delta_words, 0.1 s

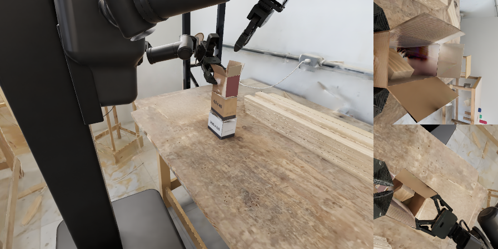R 191 169 835, -36 86 37, 54 -13 83, 8. L 162 332 907, 33 37 -87, -93 -5 -37, 64. Camera 576, 0 51 86, 100 0 0

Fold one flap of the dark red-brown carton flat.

R right 8 down 19 near 22 tipaway 3 cw 13 tipleft 6 close 8 L right 0 close 6
